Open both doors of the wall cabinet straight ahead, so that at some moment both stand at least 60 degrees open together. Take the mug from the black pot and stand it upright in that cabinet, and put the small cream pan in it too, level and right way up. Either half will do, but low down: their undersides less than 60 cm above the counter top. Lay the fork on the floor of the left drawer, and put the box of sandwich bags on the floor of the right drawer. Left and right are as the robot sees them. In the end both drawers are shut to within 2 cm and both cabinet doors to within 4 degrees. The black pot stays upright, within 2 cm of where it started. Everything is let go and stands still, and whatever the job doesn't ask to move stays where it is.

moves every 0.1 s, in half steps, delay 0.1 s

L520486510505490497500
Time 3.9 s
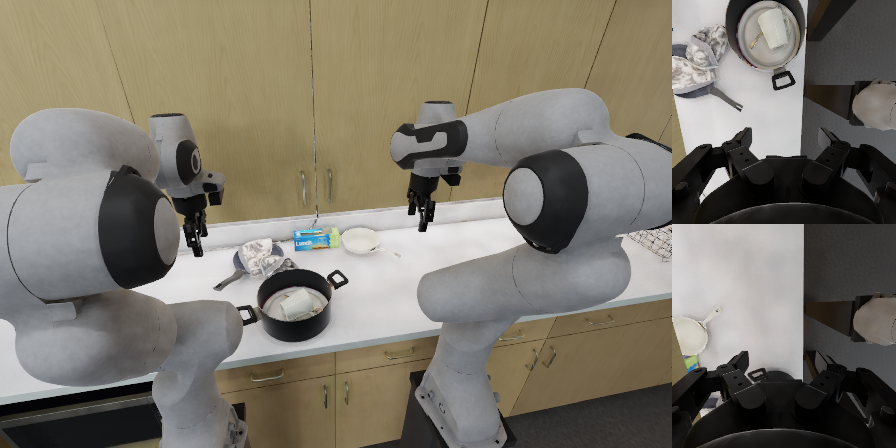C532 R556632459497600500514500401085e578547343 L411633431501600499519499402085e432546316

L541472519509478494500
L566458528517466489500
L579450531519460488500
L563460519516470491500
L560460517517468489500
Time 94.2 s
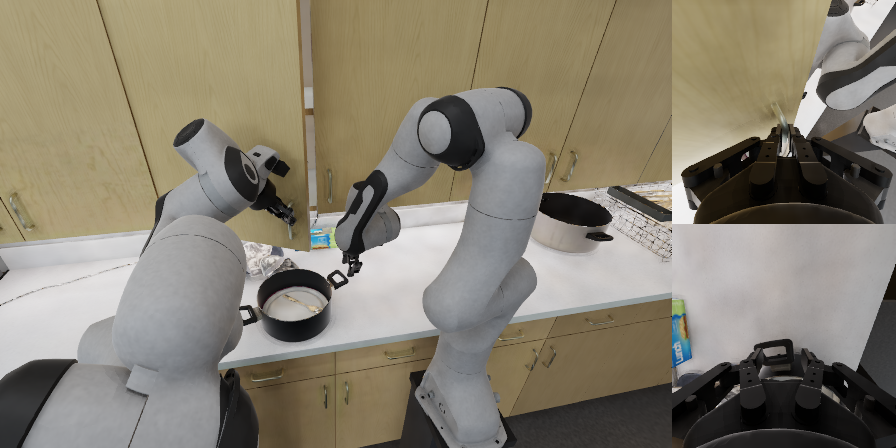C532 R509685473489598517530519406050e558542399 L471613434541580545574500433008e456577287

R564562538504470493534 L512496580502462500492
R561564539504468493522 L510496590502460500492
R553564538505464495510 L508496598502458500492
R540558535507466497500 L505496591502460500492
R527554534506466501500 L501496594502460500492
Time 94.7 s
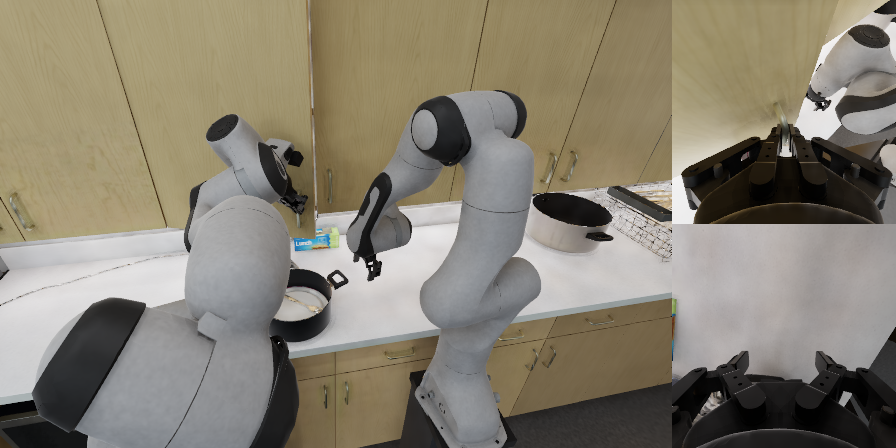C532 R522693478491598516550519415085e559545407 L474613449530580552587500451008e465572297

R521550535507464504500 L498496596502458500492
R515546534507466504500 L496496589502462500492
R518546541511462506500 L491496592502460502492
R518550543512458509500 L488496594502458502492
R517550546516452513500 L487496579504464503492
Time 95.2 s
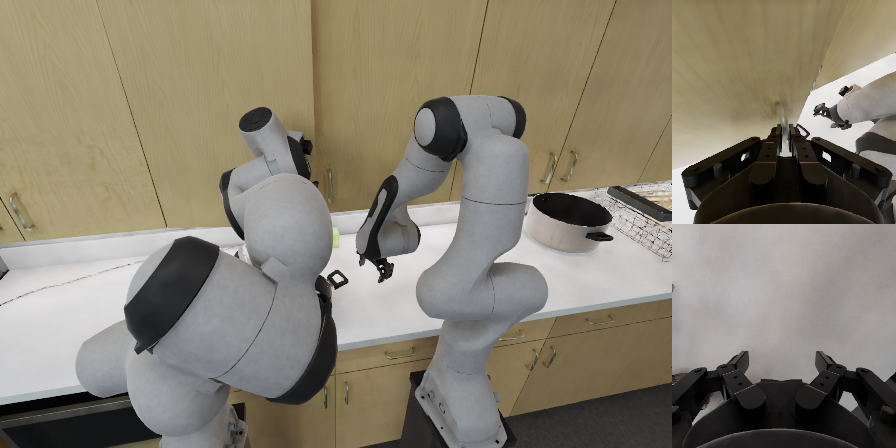C532 R529699483487598517568522430085e564549416 L476613466518580557596499472008e475568312

R516550550519452516500 L485496560504470503492
R511548555523452519500 L485496542501478504492
R504544558524454521500 L486496528501482504492
R493540562526454524500 L487496516501486504492
R486534567527456526500 L489496506501488504492
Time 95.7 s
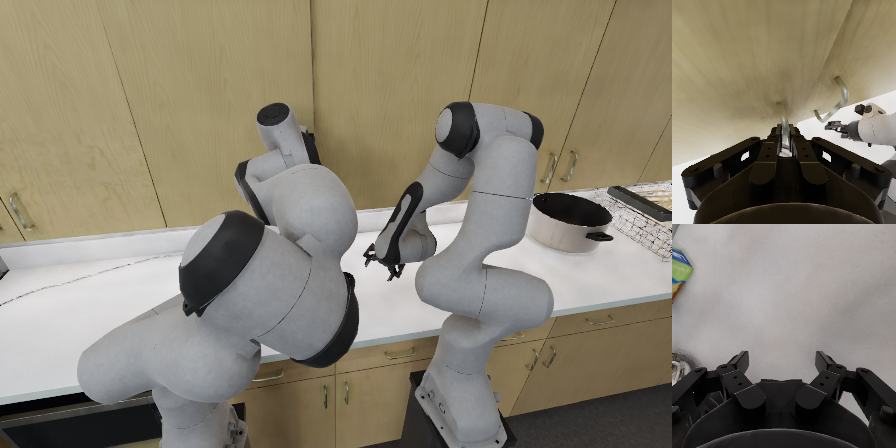C532 R536704491475594523584533457085e580556428 L475613477510580560599498486008e482568322

R480530574531458527500 L488496499501492504520
R477526579535460528500 L488496498501492504520e497500493
R471522582535462526500 L489496496501492504520
R467520579534468523500 L487504493499494506510
R466518566528474522500 L482514488497496505500
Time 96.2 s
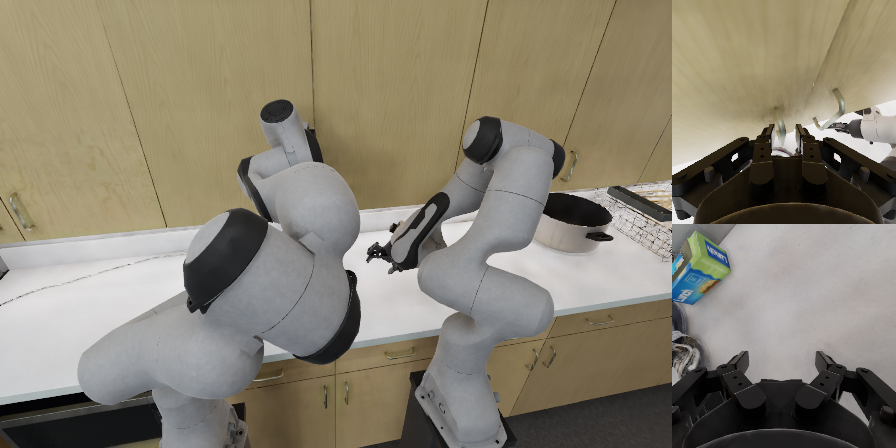C532 R537707503458585531587547487085e598569436 L476610479508579561599498489028e483568323

R463516558525480519500 L482518488
R463512547521484517500 L484518488
R465510540519486514500 L488514489
R469510530516488512500 L494510491
R470510524514490511500 L499504494
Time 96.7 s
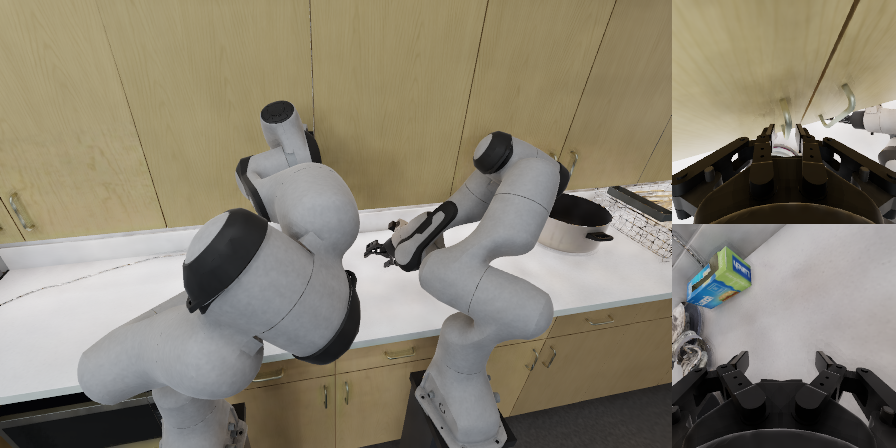C532 R535708513450578537585553503085e607580440 L474612478506580560600500491028e483568323

R475510521512490511500
R475510519512490511500
R475510519512490511500
R478510516510492510500
R480512508508494510500
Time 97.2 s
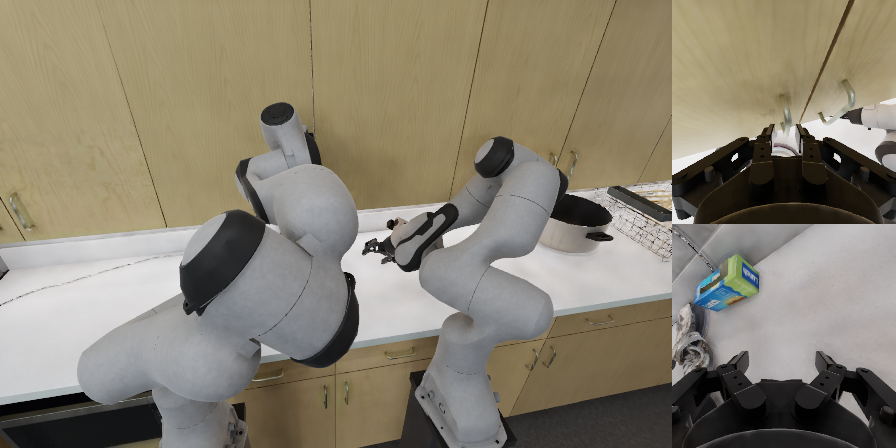C532 R533707517447575539584554510085e609584441 L474613477506580560600500490028e482568322

R481512502506496509500
R480510498504496509500
R480510498505496507500
R482510496505496507500
R484510497503496507500e515528505
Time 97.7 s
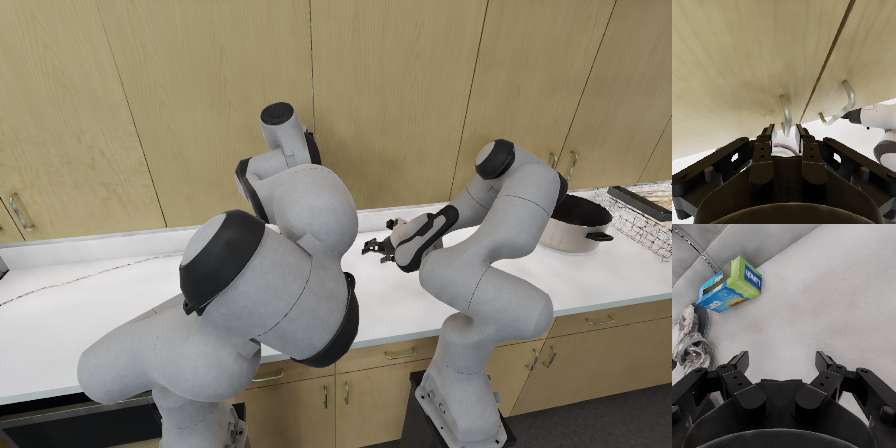C532 R532708518446574540583554512085e610586442 L474612477506580560600500491028e482568322

R490510498
R496506499
hold
R500496502
R498494500
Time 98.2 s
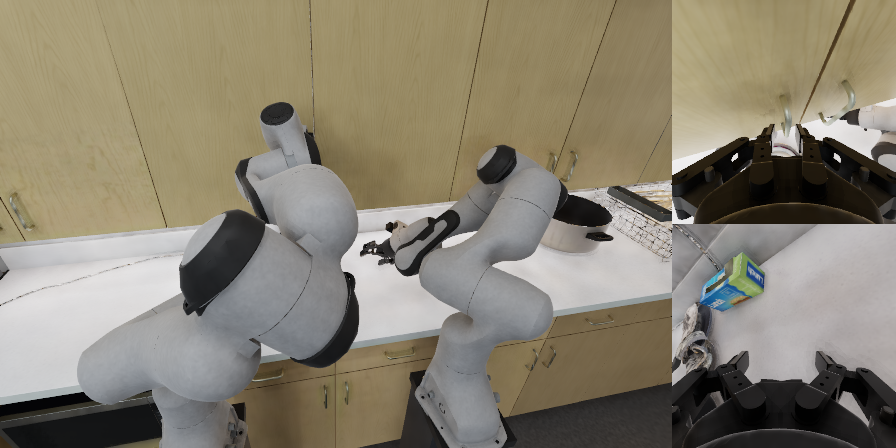C532 R531710518443572540581557513085e611590443 L474612477506580560600500491028e482568322

R498494500
hold
R503500496
R505500497
R505500497
R505500497
R505500497
R495498525508494500500 L498484489
R483494554520490500500 L496466479
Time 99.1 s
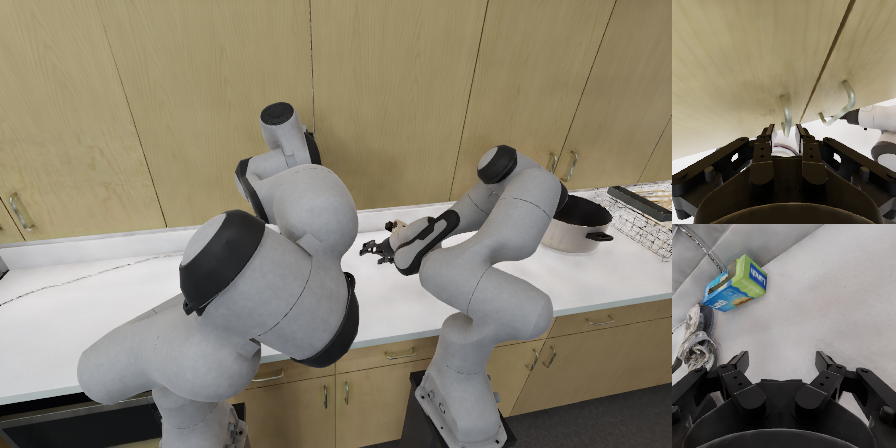C532 R530709518443571540581557514085e612591443 L474612477506580560600500491028e482568322

R475492568526486501500e506554518 L498458471
R464492584530486504500 L502452464
R452494592533484507500 L507454458
R452500582529486506500 L508462463
R453502576527488506500 L511480449500504502500
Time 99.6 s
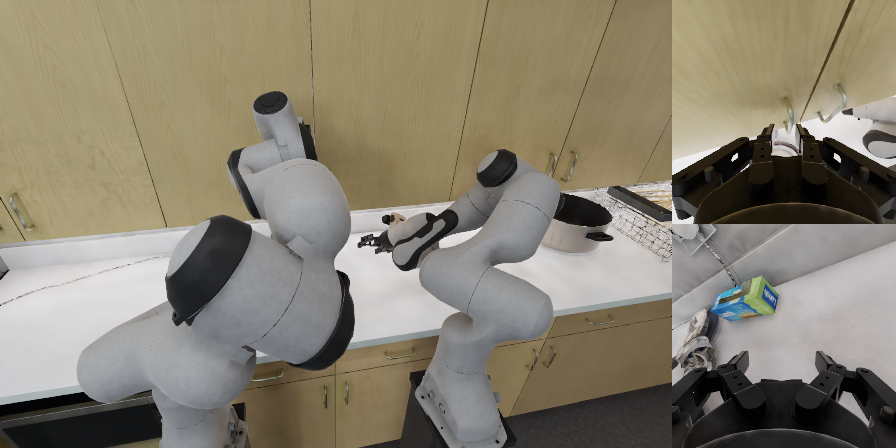C532 R528704530440566546580552530085e612595444 L472606474507580560599499489028e480568319

R457502569525490505500 L513498437497510504500
R465502550519494506500 L513522419493520505500
R473504533513496505500 L512542406491530504500
R480506518507498506500 L507544409491530504500
R481504510505498505500 L506552411489534504500
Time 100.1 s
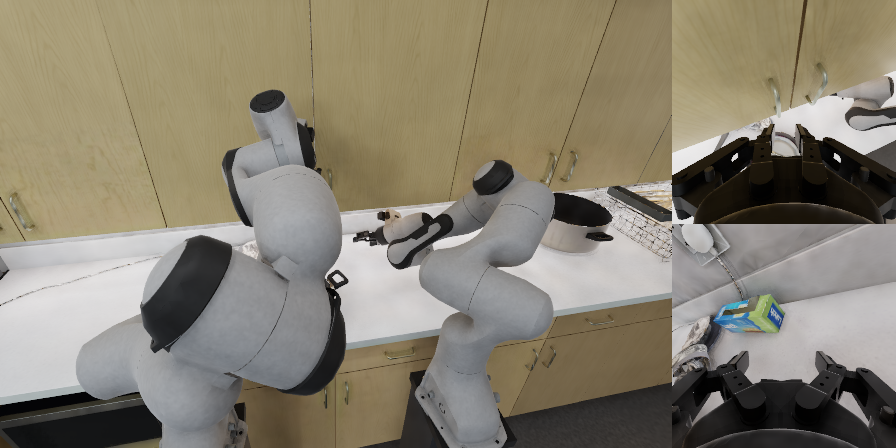C532 R524704539438560550578548539085e612603447 L476607464512582556598500479028e477569312

R484504507505500505500 L508556412489538502500
R484504507505500505500 L507544428491532502500
R485504505 L509550430490536498500
R489506504 L511556429488542498500e449486469
R495506503e504514501 L510544443491534496500
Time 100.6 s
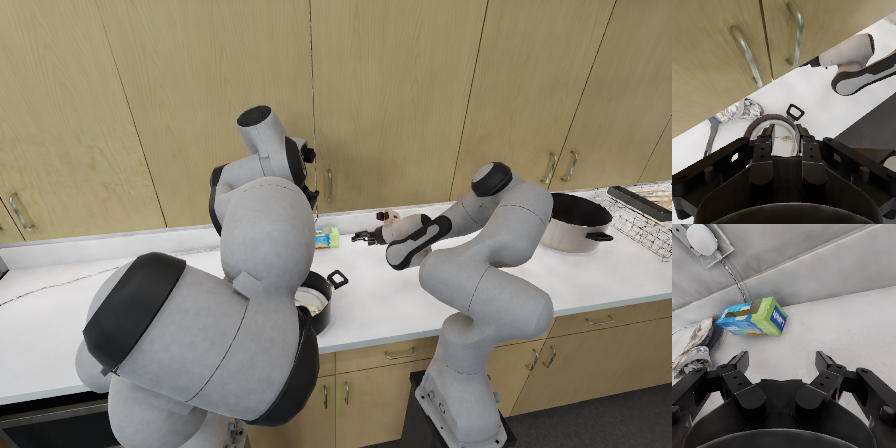C532 R522704540436558551577549541085e611605448 L477617452520587545591500459028e469568304

R502504502e507508497 L516552444487538493500
R504500503 L523560441484542490500
R504496501 L529572441480550490500
R504494501 L531580439476552487500
R504494499 L535586442475554484500
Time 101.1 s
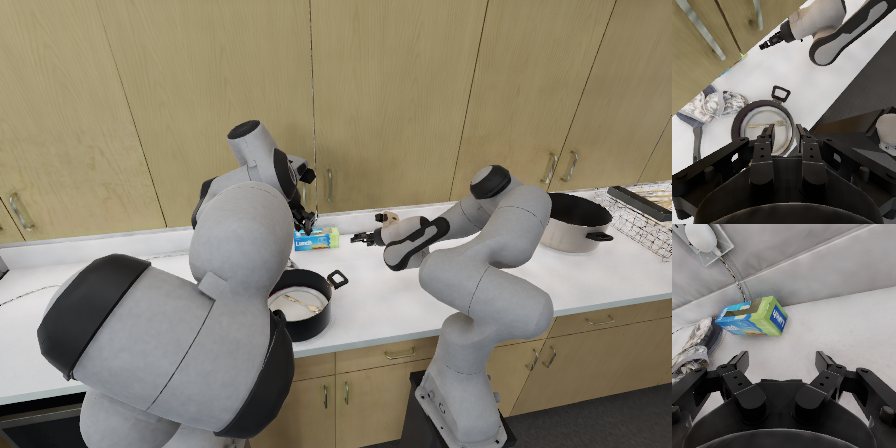C532 R521705540436557551577548542085e611607448 L478627441528591532578497438028e463565302

R503496495 L538588445475554482500
R500500490 L542588447473554482500
R499504487 L544586448473552482500
R498504489 L536560463481538484500
R499502494 L536562463481538486500
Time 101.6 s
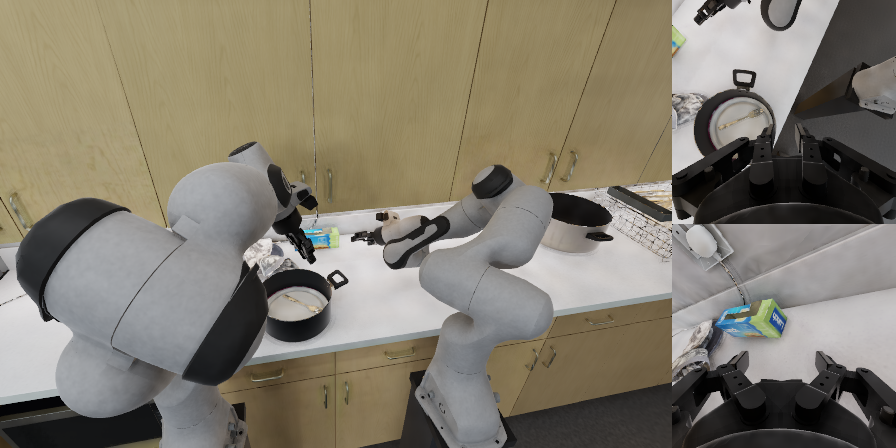C532 R522704540436557552577549541085e612607448 L481643431538592507555484418028e456555311

L537566459481540486500
L534552466484532488500
L535560462482536490500
L537568459482542490500
L531552468485536493500
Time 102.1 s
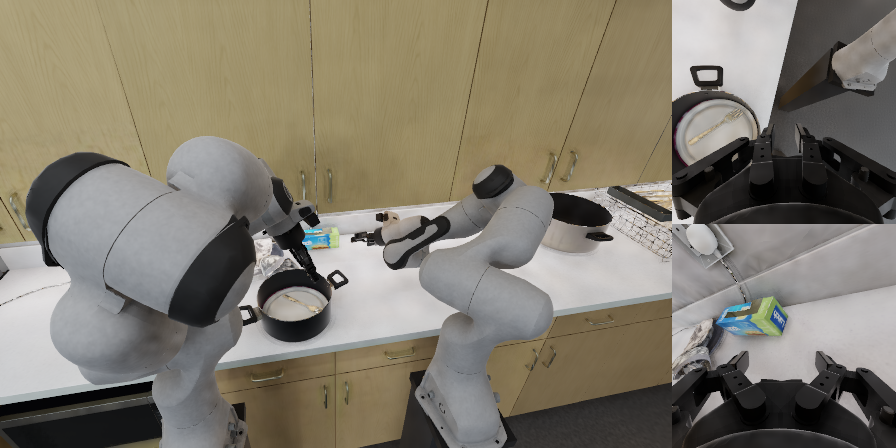C532 R521705540436557551577549541085e612607448 L484654425542590490536474410028e452548322

L533558468483538492500
L533564470483542492500
L526552481488534491500
L529562478486536491500
L528570475484542490500
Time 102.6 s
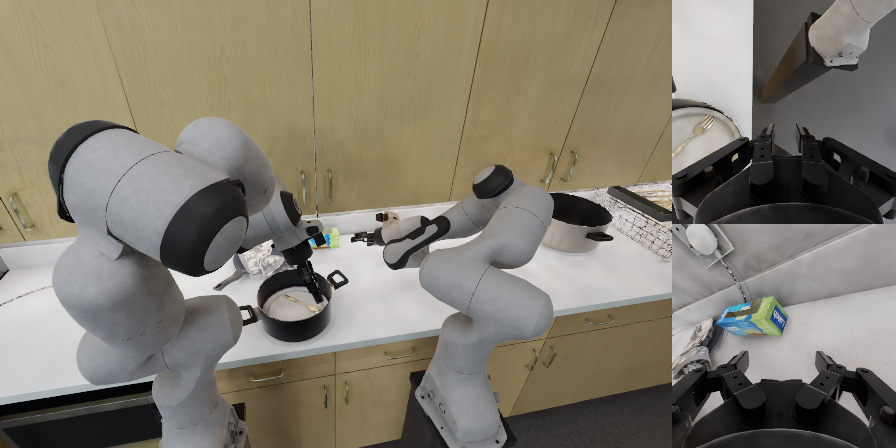C532 R521705540436557551577549541085e612607448 L487664417538588473514466407028e448543335

L525556481488534491500
L529562478486536489500
L530568474486540489500
L527556479488532489500
L530558476488532489500
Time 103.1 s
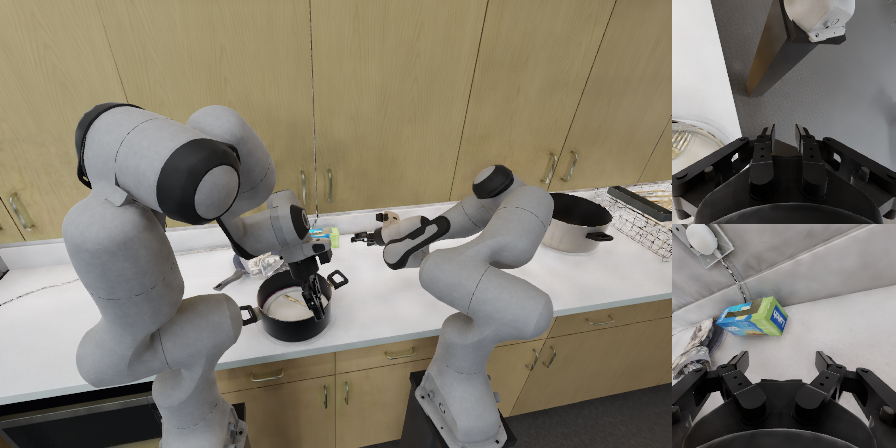C532 R521705540436557551577549541085e612607448 L488676412529586459492460409028e442541353

L527556477488532489500
L523556476490532490500
L526542483490522490500
L526536483489518492500
L522532484491516494500
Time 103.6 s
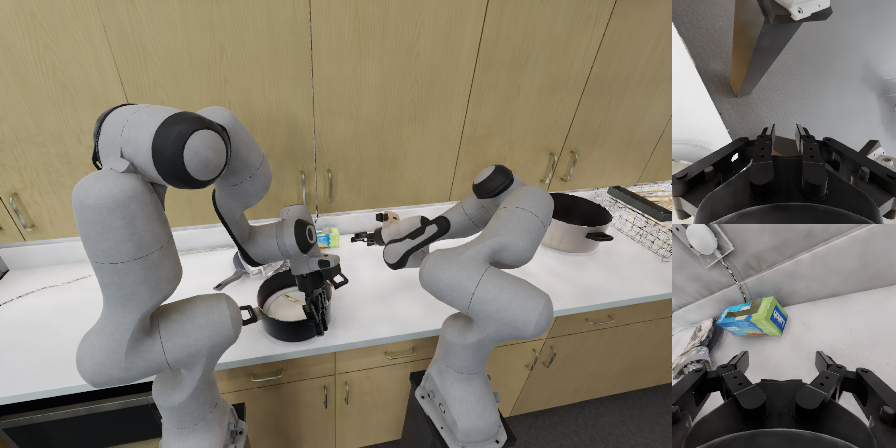C532 R521705540436557551577549541085e612607448 L490685407522584451474456414028e434542372

Re507502495 L519530486493514496500
Re507502495 L517528487495510497500
R498498498 L517526487495508497500e492520549
R494498491 L515524487494508499500
R498502489 L515524487496508499500
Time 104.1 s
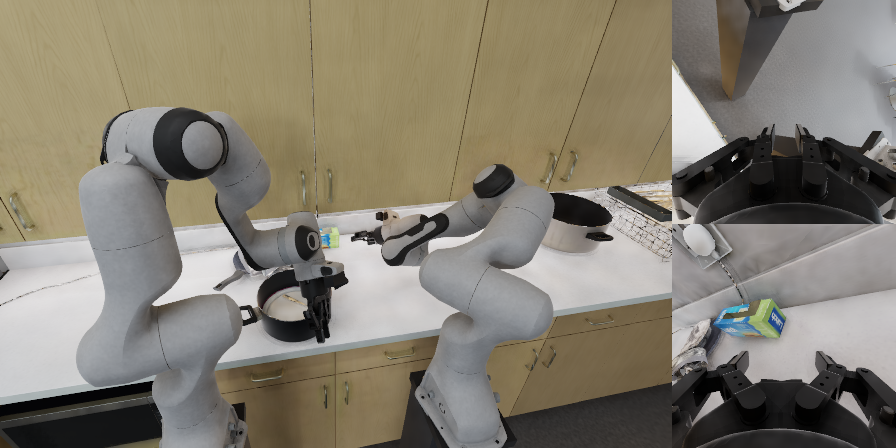C532 R522704541437558551578548541085e612607447 L490689405518583447465455418028e431545381

R500502492 L515524489496508499500
L514522491496506499500
L514516493
L513512495
R497500504 L513510497
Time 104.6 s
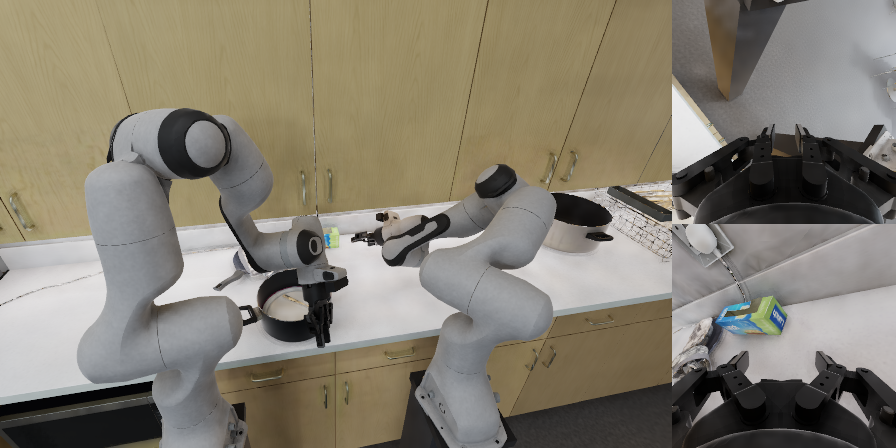C532 R522704539436558551577549541085e613607447 L491692404515583446460455420028e431547384

R497502504 L511508496
R497502504 L511508496
R497502504 L511508496
R497502504 L509506498
R497502504 L504504499
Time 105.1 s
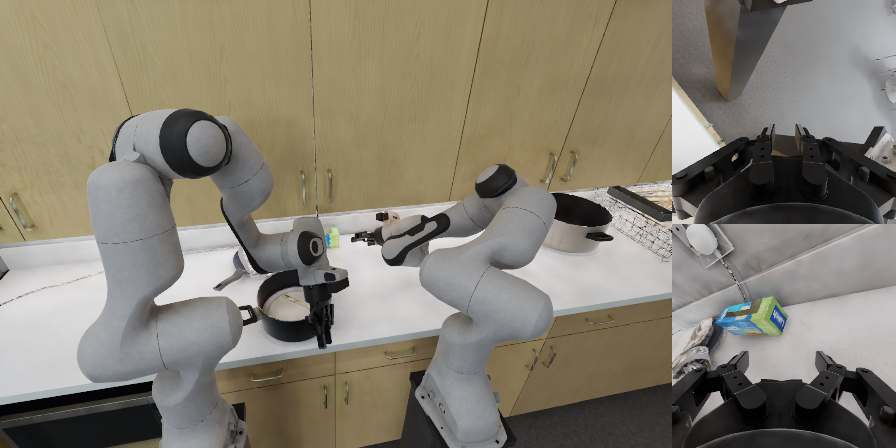C532 R522704540436558551577549541085e613607447 L492693404515582445461454420028e430547386

R497502504
R497502504
R497502504
R497502504 L498498502
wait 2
R499500504
R501500504
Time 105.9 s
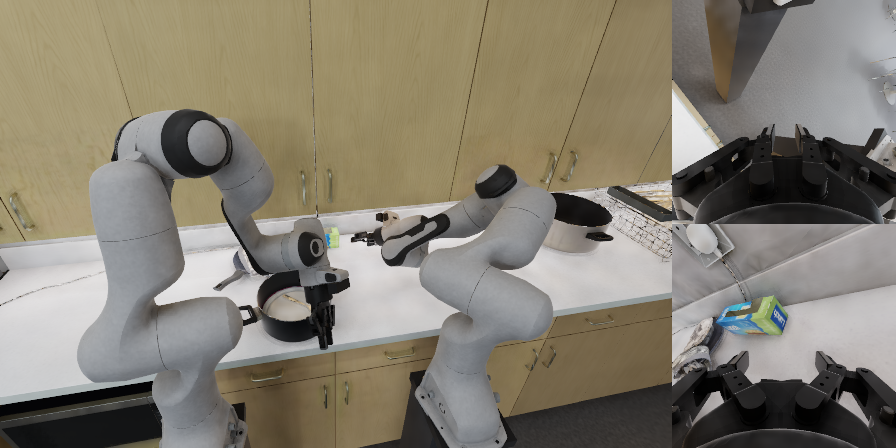C532 R521704539436558551577549541085e613607447 L492693404516581444461453421028e430548388

R501500504
hold
hold
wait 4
L494524489500516502500
L493552476501532504500
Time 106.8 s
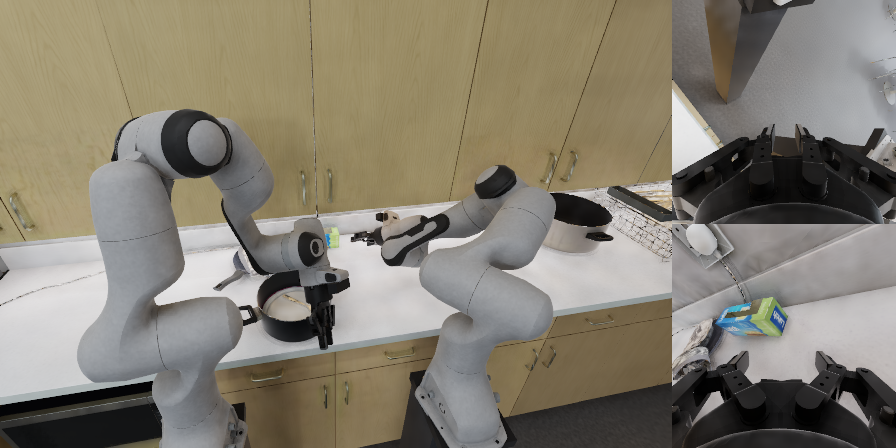C532 R521704540436557551577549541085e613607447 L492693404515582444460454421028e430549388

L499550475497528504500
L507566467493532503500
L507578467493536505500
L500590469492542507500
L499596467492544509500
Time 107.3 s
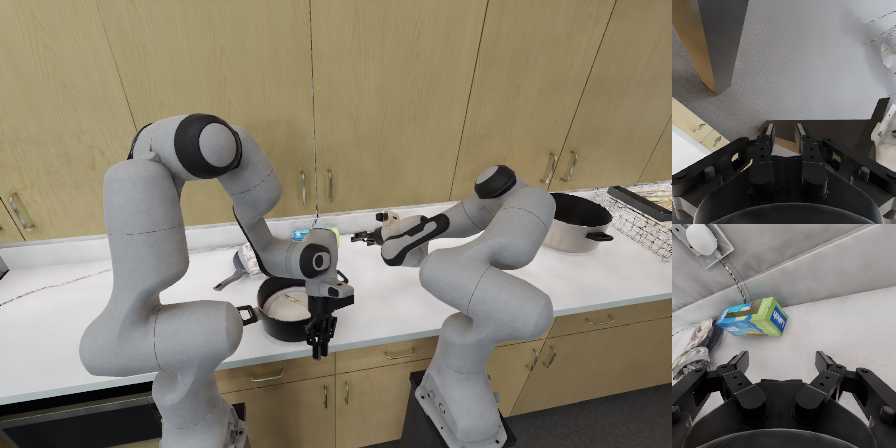C532 R521704540436557551577549541085e613607447 L488702400497584446445453431028e433553394

L496594471494546511500
L491592474495546513500
L486586481496546518500
L479580485496546520500
L473574490495546523500
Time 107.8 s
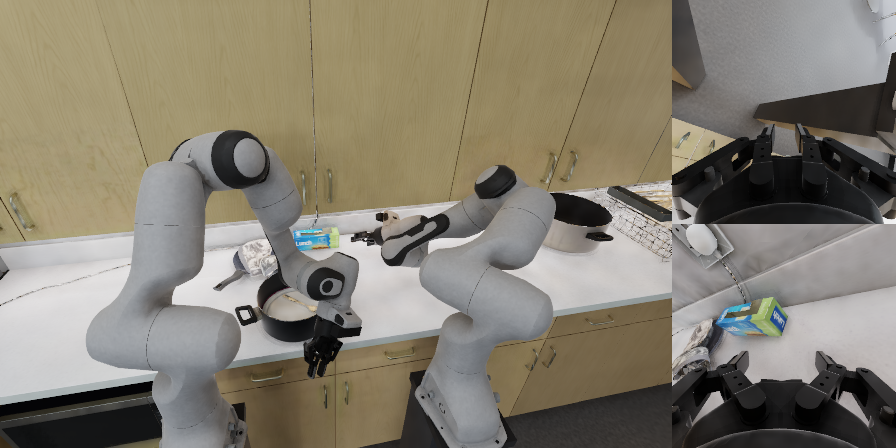C532 R521704540436557551577549541085e613607447 L484717396472583452430448450028e443563405

L469572493497546526500
L466568497496546528500
L464566498498544528500
L461564502498544530500
L460562504500544531500
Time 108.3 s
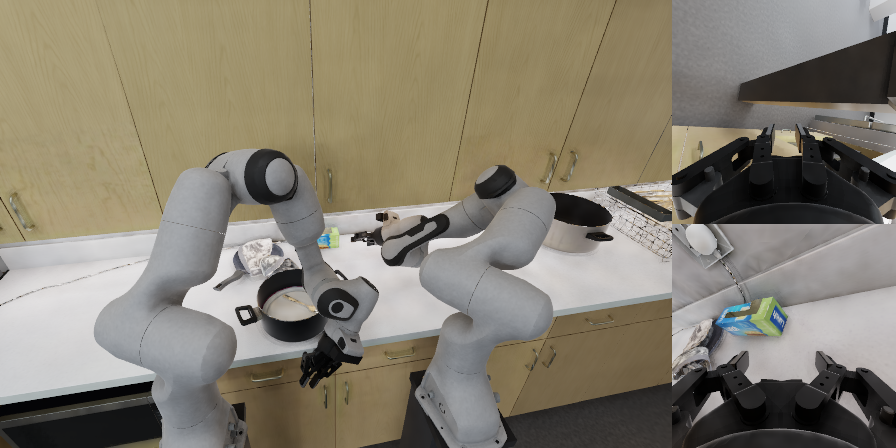C532 R521704540436558551577549541085e613607447 L478727396447578466427438472028e456573408

L457560509499544533500
L457558511499544533500
L455556517499542535500
L452556523498542536500
L451556529498542536500
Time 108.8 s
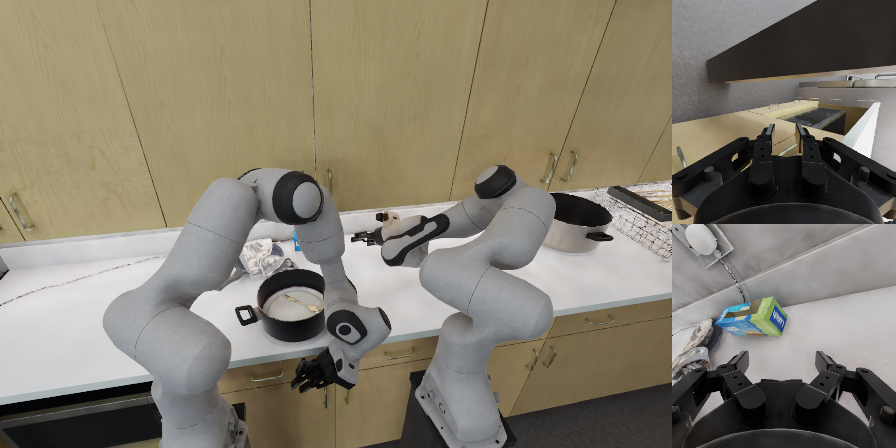C532 R522705540436558551577549541085e613607447 L470735399426566487434425492028e469583407

L450556532498542538500
L457552532498542538500
L462550533498542538500
L473546529498542540500
L482542527498542540500
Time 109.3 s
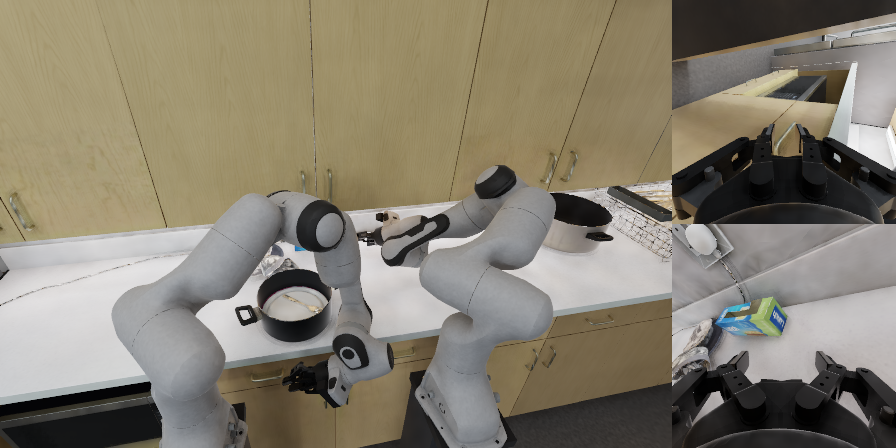C532 R522705540436558551577549541085e613607447 L462741405413549510451413505028e481596404

L493538523498542540500
L500538520498542540500
L499530514497530532500
L499528514498528530500
L499524516498526530500
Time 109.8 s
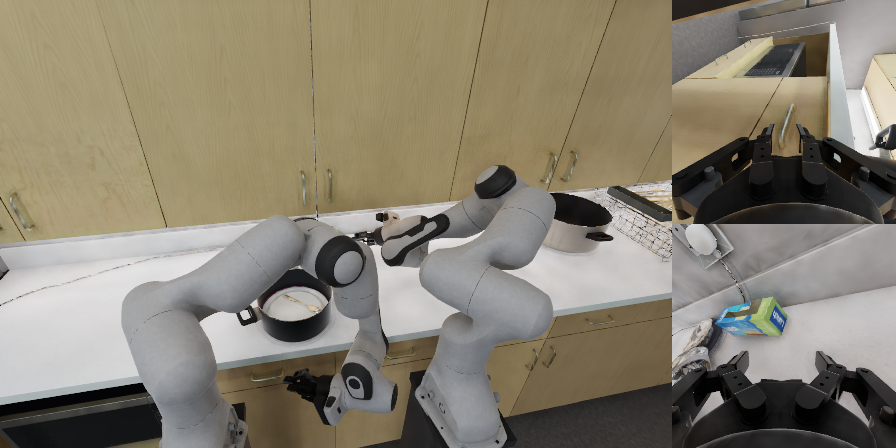C532 R522705540436558551577549541085e613607447 L462746409411531534471405512028e491609396

L498520518498524530500
L501522516498524530500
L503522515499526533500
L503522513499526533500
L500520508499520526500
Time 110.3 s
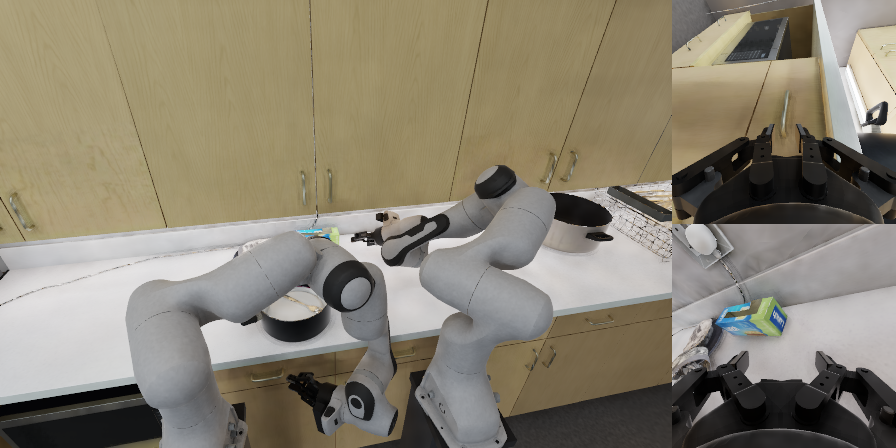C532 R522705540436558551577549541085e613607447 L463747412414518548487402513028e496618390

L497518504498512520500
L493514503497504514500
L493508505496500511500
L491506506496498509500
L491504506496498509500
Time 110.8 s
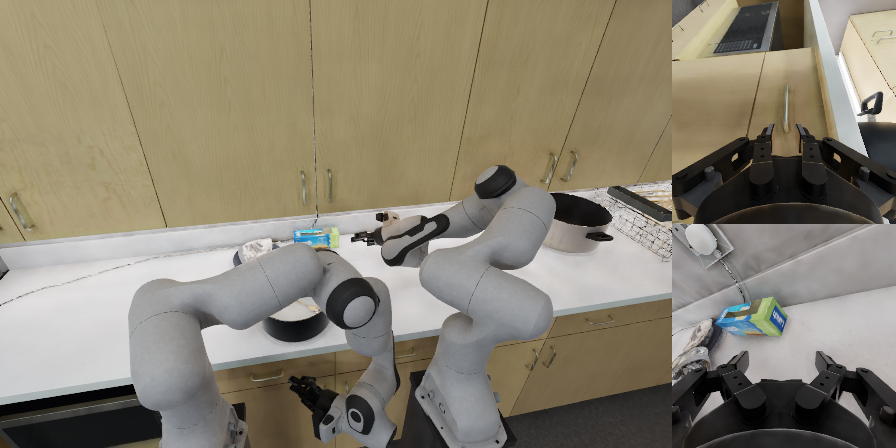C532 R522705540436558551577549541085e613607447 L464749412417512555494401513028e498624386

L489506502496498509500
L491508496497498505500
L493506494
L497504493
L501498496
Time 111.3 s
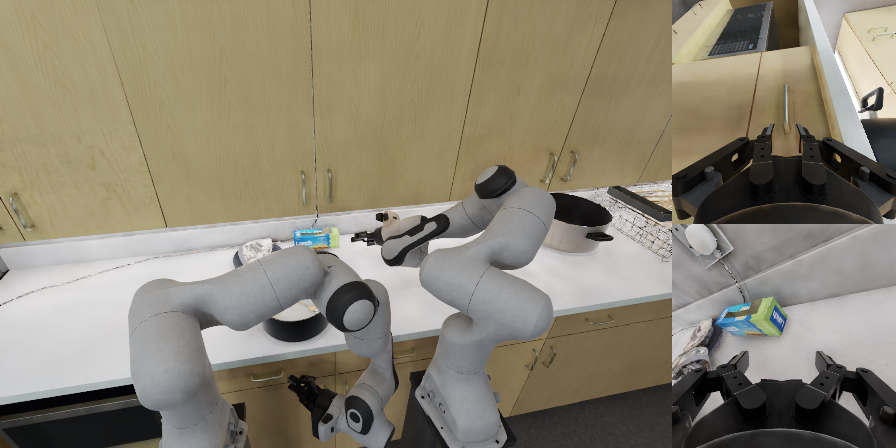C532 R522705540436558551577549541085e613607447 L463750413417510554497401514028e498625386

L502496498
L503496496
L501496496
L499496496
L499496496
L499496496
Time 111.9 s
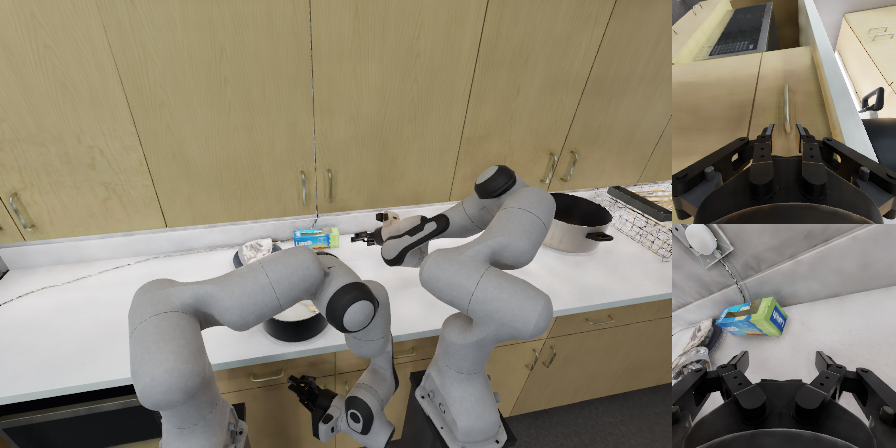C532 R521705540436558551577549541085e613607447 L463750413417510554497401514028e498626386

L500496498
L500496498
L500496498
L490498510
L477498524
L462500533
L450502543
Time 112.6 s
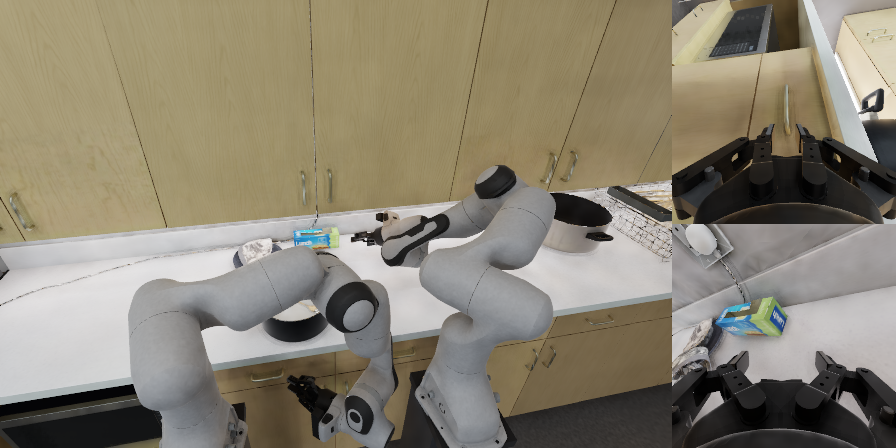C532 R521705540436558551577549541085e613607447 L462750413416510553498401514028e498626386

L444506541
L447510540
L461510529496506497500
L477508520497506495500
L491506512499508496500
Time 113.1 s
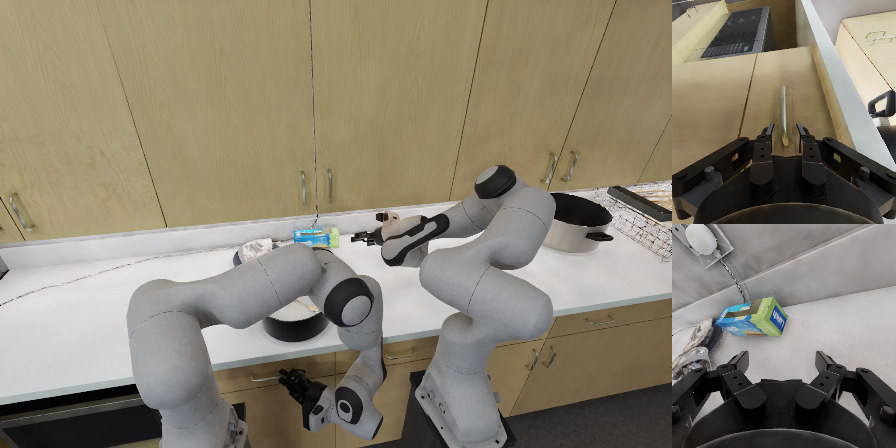C532 R521705540436558551577549541085e613607447 L454750418414508551499401514028e496626390

L498506512499508496500
L498506512499508496472
L498506512499508496472
L496504509499508496474
L494502507501504496488
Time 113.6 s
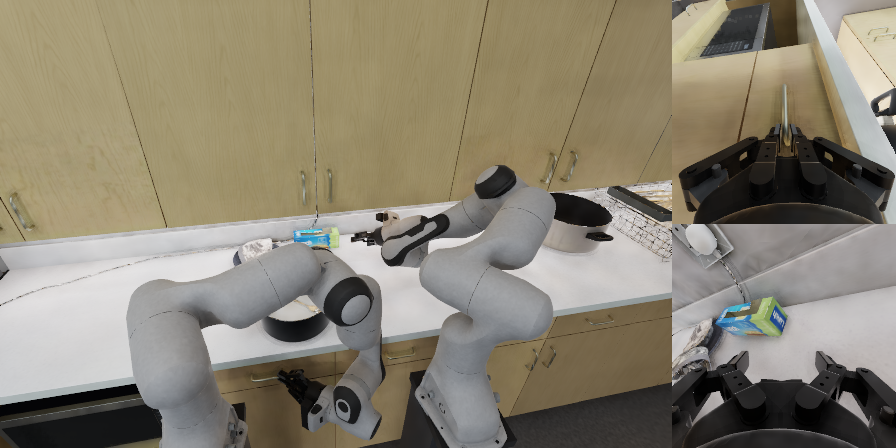C532 R521705540436558551577549541085e613607447 L454750419415509552499401514011e496626390

L497500505498504498490
L497500505498504498490
L497500505498504498490
L497500505
L497500505
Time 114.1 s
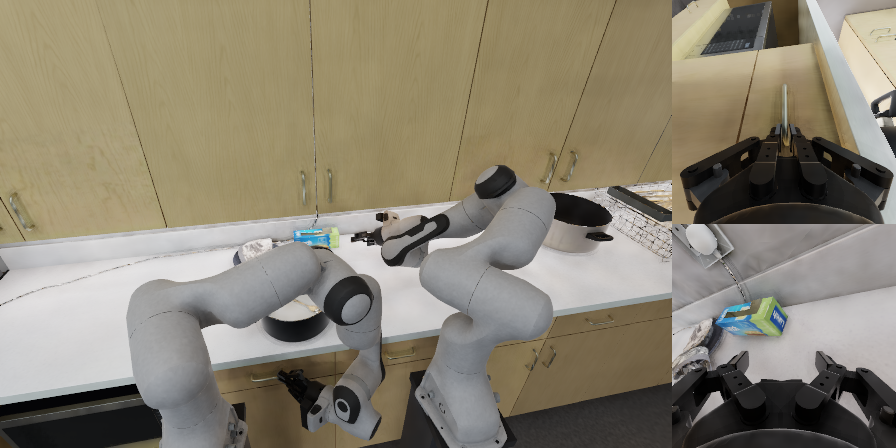C532 R521705540436558551577549541085e613607447 L454750419415509553497401513010e496625390

L497500505
L497500505
L503500476
L509500447
L513500417
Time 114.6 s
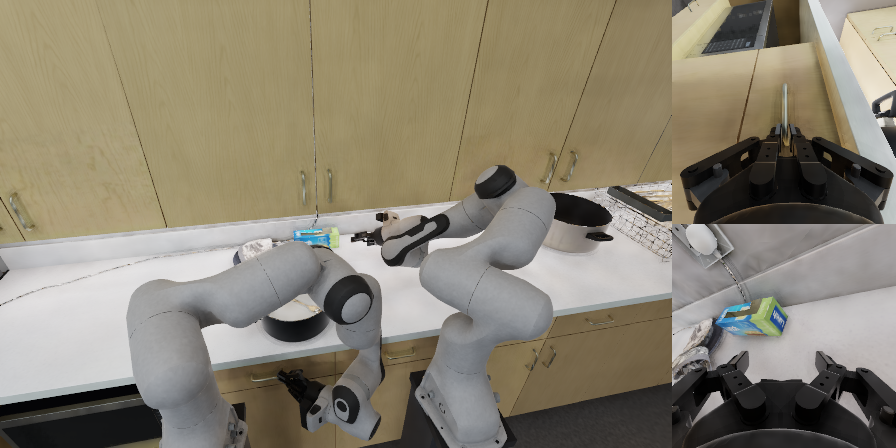C532 R521705540436558551577549541085e613607447 L454750419416510553497401514009e496625390

L519500390
L517500399
L519500390
L520500386
L517500410499496504491
